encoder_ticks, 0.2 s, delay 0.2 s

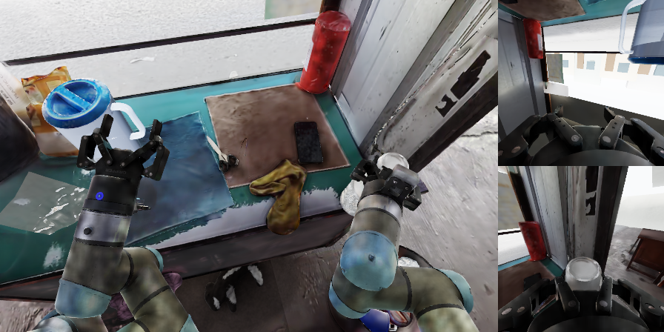R joints 84 -114 142 -180 -116 -166, 432 -337 1058, 74 -52 -42, -58 -82 0, 64. L joints 38 -103 141 -238 -51 13, 468 198 1216, 95 -18 26, 18 98 0, 88. Camera 150 -1 1607, 48 -2 -88, -3 -100 0
3001,753,3661,-5,730,154,64,2483,873,3654,-660,1472,2201,88

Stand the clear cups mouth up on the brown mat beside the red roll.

3046,723,3588,109,698,174,24,2439,863,3661,-678,1516,2231,88
